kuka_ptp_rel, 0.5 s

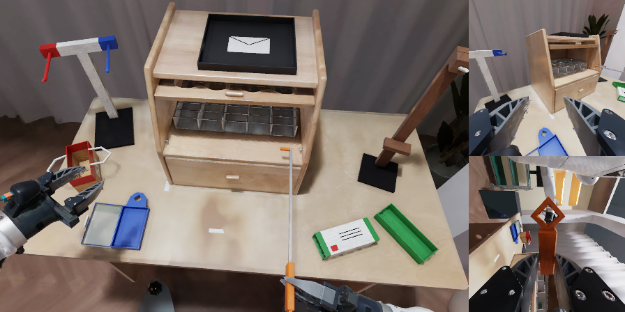R joints -151 -29 101 -114 -78 -39 -55, 210 -136 214, 32 94 9, 0 -9 100, 24. L joints 121 -59 -127 -121 -32 25 -47, 392 295 253, 82 -52 -26, -54 -84 0, 60. Camera 83 -40 821, 56 3 -83, 5 -100 0

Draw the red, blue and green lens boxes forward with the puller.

R: PTP_REL {A1 8.25, A2 5.04, A3 -5.00, A4 2.27, A5 5.85, A6 0.77, A7 4.79}
R: GRIP(0.0)
L: GRIP(59.5)
